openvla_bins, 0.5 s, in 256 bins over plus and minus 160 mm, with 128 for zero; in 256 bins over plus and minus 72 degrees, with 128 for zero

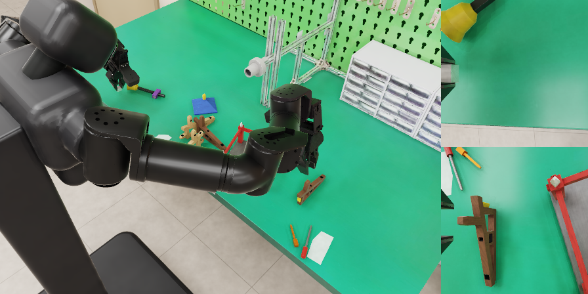R 268 62 1195, 17 79 58, 68 -52 52, 29. L -429 -255 1627, -17 52 83, -77 46 -45, 20. Camera 1057, 1 -69 -72

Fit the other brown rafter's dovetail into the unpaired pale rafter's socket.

130 135 133 128 129 128 71 128 128 128 128 128 128 0
